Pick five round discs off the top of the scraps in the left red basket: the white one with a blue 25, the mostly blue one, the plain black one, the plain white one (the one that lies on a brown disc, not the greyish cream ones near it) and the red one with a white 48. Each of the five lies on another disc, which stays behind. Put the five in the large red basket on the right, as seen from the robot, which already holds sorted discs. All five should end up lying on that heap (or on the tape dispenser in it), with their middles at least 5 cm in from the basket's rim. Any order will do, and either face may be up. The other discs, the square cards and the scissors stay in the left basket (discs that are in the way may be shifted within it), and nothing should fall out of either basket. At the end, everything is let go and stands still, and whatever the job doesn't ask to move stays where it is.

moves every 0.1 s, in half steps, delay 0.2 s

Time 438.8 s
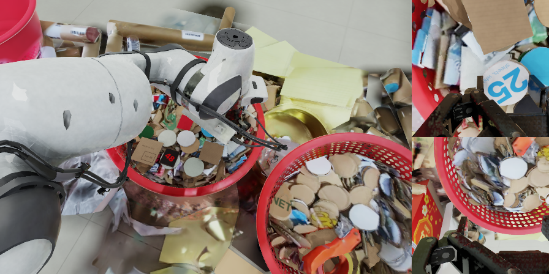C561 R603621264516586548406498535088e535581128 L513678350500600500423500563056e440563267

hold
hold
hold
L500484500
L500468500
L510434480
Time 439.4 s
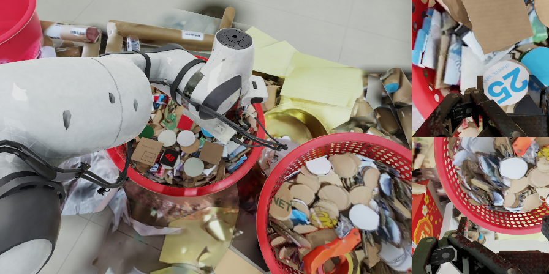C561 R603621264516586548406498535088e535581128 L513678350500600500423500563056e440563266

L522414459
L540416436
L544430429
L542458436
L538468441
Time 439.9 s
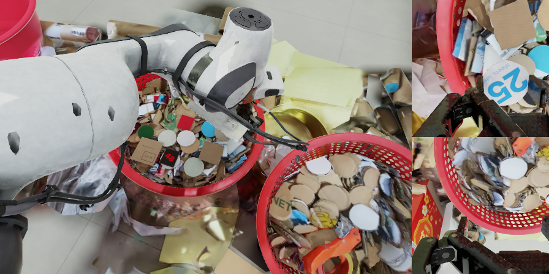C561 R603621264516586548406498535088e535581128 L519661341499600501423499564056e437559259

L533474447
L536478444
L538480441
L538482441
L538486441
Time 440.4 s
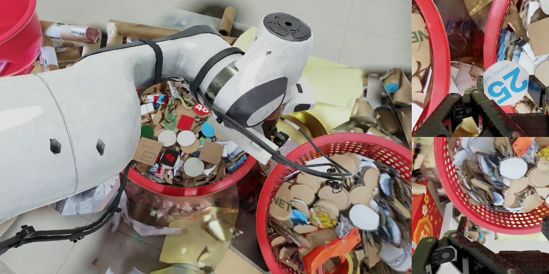C561 R603621264516586548406498535088e535581128 L528653326499600501423499564056e436557253

L538490441
L539494439
L539498439
L540500441
L538504441
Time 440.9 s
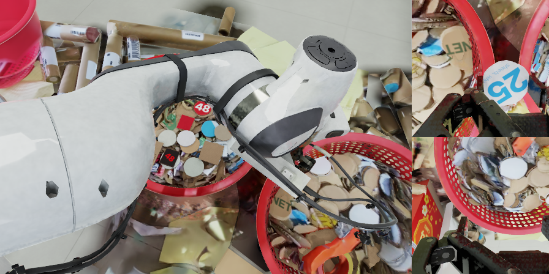C561 R603621264516586548406498535088e535581128 L539650310500600500423499564056e437557250

L538510443
L539516445
L541518447
L540526447
L536532450
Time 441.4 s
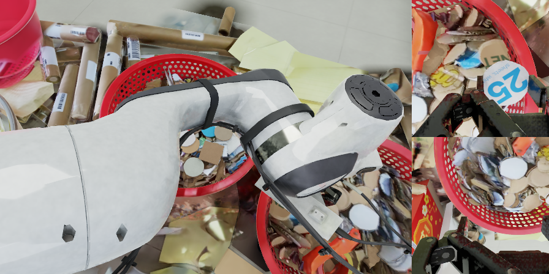C561 R603621264516586548406498535088e535581128 L548653295499600500423500564056e440557248

L532534456
L521522474
L513520483
L511524488
L512532484
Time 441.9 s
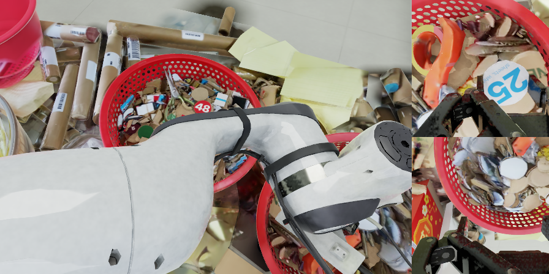C561 R603621264516586548406498535088e535581128 L555659284499600500423499563056e445559249

L511526488
L508516491
L506512494
L508514491
L506514494
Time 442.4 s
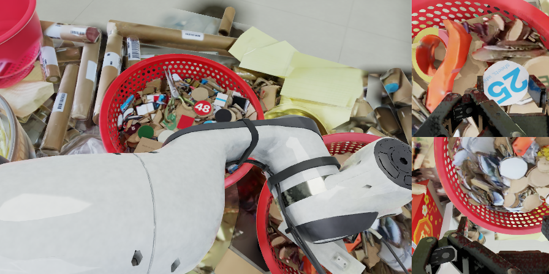C561 R603621264516586548406498535088e535581128 L557665281499600500423499563056e447560250

L506512494
L506512494
L505508496
L501504497
hold
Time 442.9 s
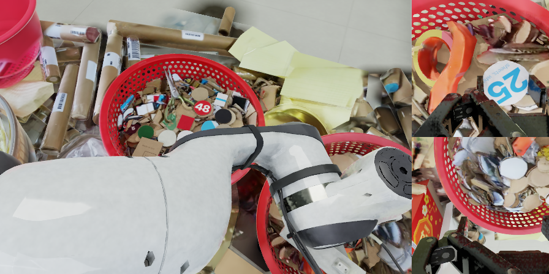C561 R603621264516586548406498535088e535581128 L559668279499600500423499563056e448561250

hold
L500506500
L500512500
L500512500
L503512501
L503512501
L503512501
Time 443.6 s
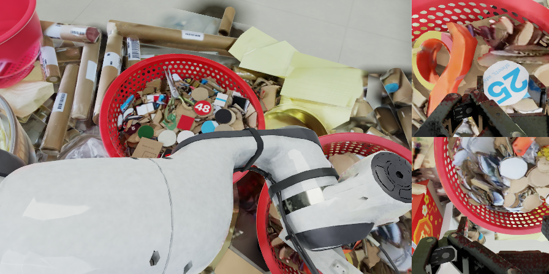C561 R603621264516586548406498535088e535581128 L558670279499600500423499563056e449561251

L503514501
L501514502
L500512500
L502512499
L502512499
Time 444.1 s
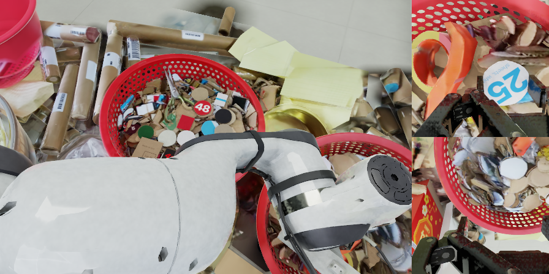C561 R603621264516586548406498535088e535581128 L559673279499600500423499563056e450562251

L502514499
L503514501
L503514501
L501512502
L500516500
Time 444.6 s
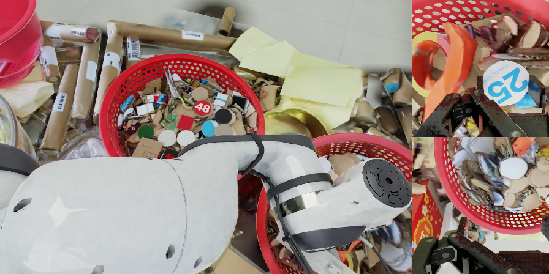C561 R603621264516586548406498535088e535581128 L559675279499600500423499563056e451562252

L500500500
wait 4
L500478500500500500514
L500456500500500500506
L476428518500500500506
L455420536
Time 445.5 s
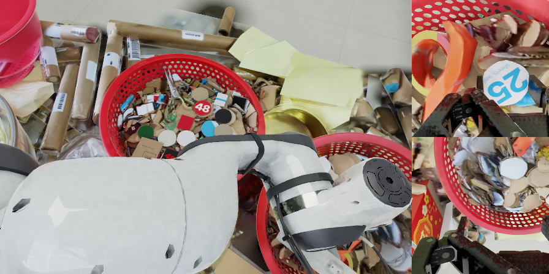C561 R603621264516586548406498535088e535581128 L559673279500600501423499563061e450562251

L443440550
L447464545
L453480536
L450480541
L445480545
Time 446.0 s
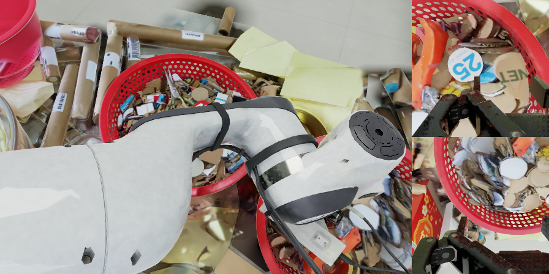C561 R603621264516586548406498535088e535581128 L548659289499600501423499563063e440557247

L447486545
L449492544
L447494545
L445496545
L447498545
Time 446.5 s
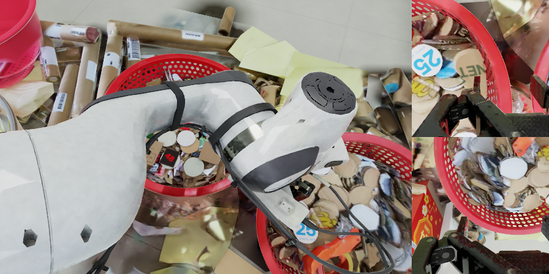C561 R603621264516586548406498535088e535581128 L535655302499600501423499563063e433555245

L447500545
L447502545
L448506546
L450508546
L450510546
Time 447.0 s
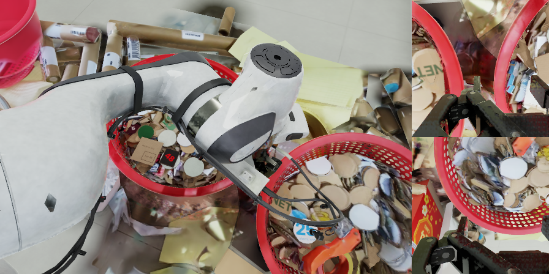C561 R603621264516586548406498535088e535581128 L520655314499600501422499563063e428554244

L450510546
L450512546
L450516546
L449522544
L452524545
